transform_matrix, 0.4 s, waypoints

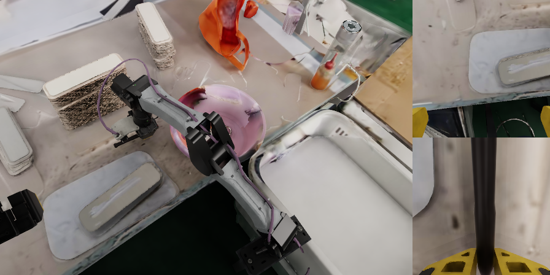R 509 -42 35, 13 11 -99, 99 10 14, 13. L 274 278 312, 47 0 -88, 3 -100 1, 94. Camera 9 22 811, 42 -27 -86, -48 -88 4
right matrix: -0.110 0.986 0.127 0.509 0.990 0.097 0.107 -0.042 0.093 0.138 -0.986 0.035; gripper: 0.013
left matrix: 0.884 0.025 0.466 0.274 0.027 -1.000 0.004 0.278 0.466 0.009 -0.885 0.312; gripper: 0.094

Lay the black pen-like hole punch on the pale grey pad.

right matrix: -0.106 0.989 0.102 0.506 0.993 0.099 0.069 -0.044 0.059 0.109 -0.992 0.011; gripper: 0.000
